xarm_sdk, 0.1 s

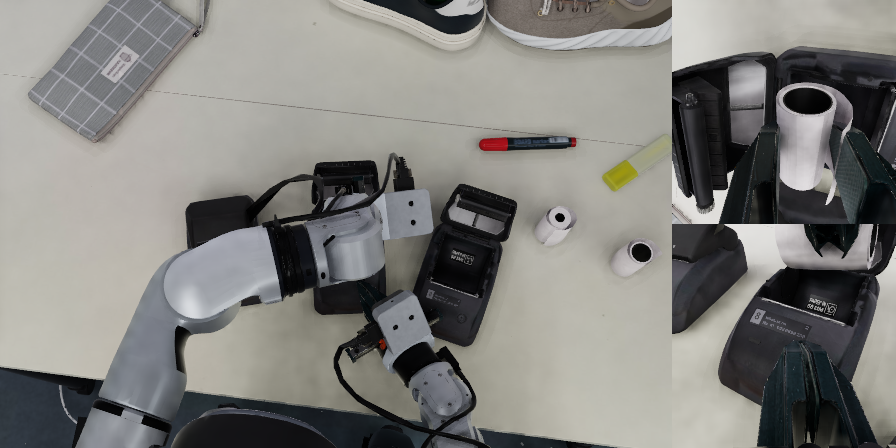R 275 -45 44, 74 61 -28, 63 -77 0, 0. L 348 -22 80, 36 -2 -93, -90 -25 -34, 26. Camera 55 -44 915, 32 5 -95, 14 -99 0
right.set_servo_cartesian([274.8, -45.2, 43.7, -179.1, -73.7, 38.5])
right.set_gripper_position(0)
left.set_servo_cartesian([348.1, -22.3, 80.0, -159.7, -6.1, -76.5])
left.set_gripper_position(270)

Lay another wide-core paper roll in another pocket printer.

right.set_servo_cartesian([272.9, -46.5, 35.9, -177.1, -72.1, 36.5])
left.set_servo_cartesian([344.1, -23.4, 69.7, -160.0, -5.9, -77.0])
left.set_gripper_position(0)
